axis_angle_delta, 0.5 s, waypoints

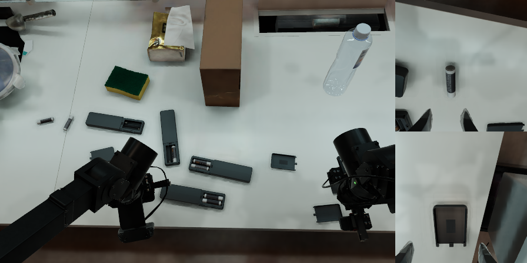R 205 -248 58, -2 0 -100, -99 -11 2, 55. L 231 196 60, 22 5 -98, -18 98 1, 22. Camera -1 4 864, 43 7 -90, 3 -100 -6

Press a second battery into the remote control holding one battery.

right position: 0.0 0.0 0.0; rotation: 0.48 0.84 0.28 0.1; gripper: 5.4
left position: 0.0 0.0 -4.4; rotation: 0.00 0.62 -0.79 0.8; gripper: 2.3
